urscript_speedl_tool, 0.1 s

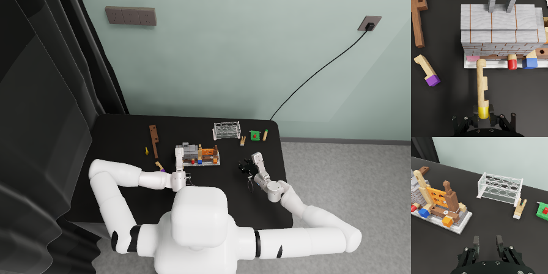R 235 1168 580, -42 42 80, 88 0 47, 29. L -94 1222 524, -2 86 51, 100 -3 8, 17. Camera 1309, 2 85 53, 100 -3 0

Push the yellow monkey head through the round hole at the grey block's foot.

speedl(in_tool([0.000, 0.000, 0.000, 0.00, 0.00, 0.00]), a=5) # right
rq_move(148) # right
speedl(in_tool([-0.002, 0.031, 0.026, 0.01, 0.03, 0.02]), a=5) # left
rq_move(255) # left
